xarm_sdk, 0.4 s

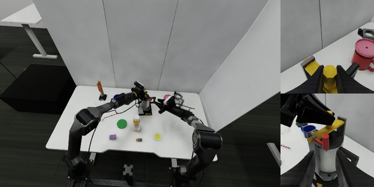R 410 -147 222, 59 77 -26, 79 -61 0, 26. L 490 -52 219, 70 -54 -47, -61 -79 0, 16. Camera -116 -43 938, 63 3 -77, 8 -100 3
right.set_servo_cartesian([409.5, -147.3, 221.7, -178.9, -75.0, 51.5])
right.set_gripper_position(219)
left.set_servo_cartesian([489.7, -52.2, 218.8, -179.5, -62.0, -38.0])
left.set_gripper_position(130)

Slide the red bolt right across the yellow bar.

right.set_servo_cartesian([414.7, -140.6, 221.2, -179.6, -75.2, 52.0])
left.set_servo_cartesian([489.7, -52.1, 218.8, -179.7, -62.0, -37.8])
left.set_gripper_position(0)
